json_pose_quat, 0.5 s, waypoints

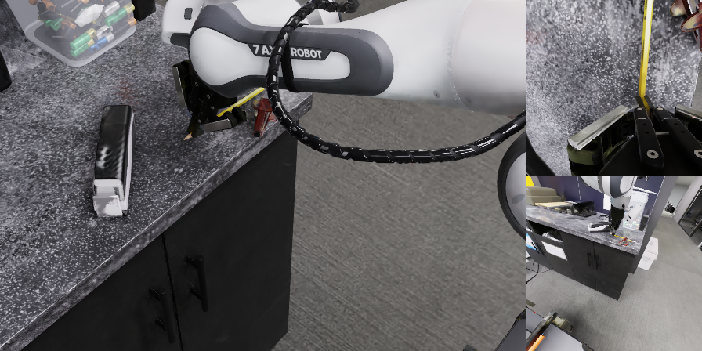R 837 -93 29, 24 17 -96, -97 4 -24, 6. Camera 242 389 800, 45 -47 -76, -72 -69 0
{"arm": {"position": [0.837, -0.093, 0.029], "rotation": [0.147, -0.693, 0.706, -0.027], "gripper": 0.006}}

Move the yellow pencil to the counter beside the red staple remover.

{"arm": {"position": [0.845, -0.097, 0.018], "rotation": [0.151, -0.698, 0.699, -0.032], "gripper": 0.000}}
